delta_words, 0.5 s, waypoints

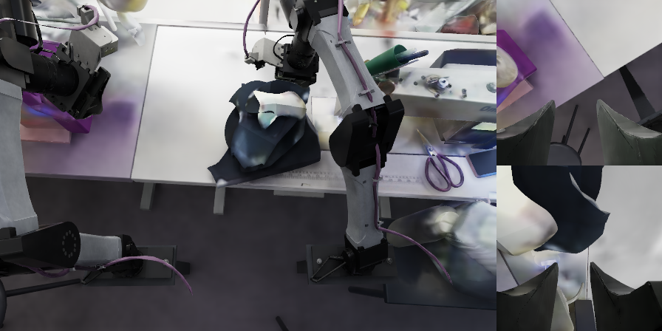R 147 679 476, -9 99 11, 7 -11 99, 32. L -311 533 322, 20 88 43, 77 13 -62, 41. Camera 818, 0 94 33, 100 0 0

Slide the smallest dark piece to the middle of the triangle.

R left 1 down 25 near 1 ccw 1 tipright 3 close 1 L right 0 tipaway 0 open 1
